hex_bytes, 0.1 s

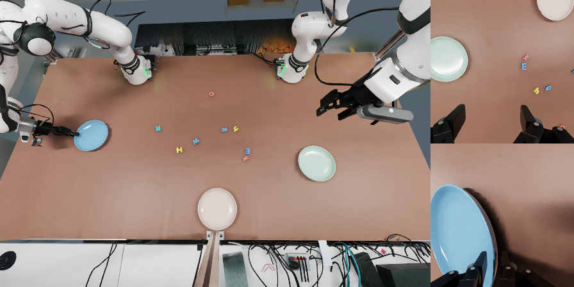R -866 908 394, 61 79 5, -79 61 -1, 22. L 361 493 275, -17 98 1, -98 -17 11, 73. Camera 935, -2 94 34, 100 3 0

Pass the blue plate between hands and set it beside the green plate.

8058028037F5803804C238008008008008008002B6
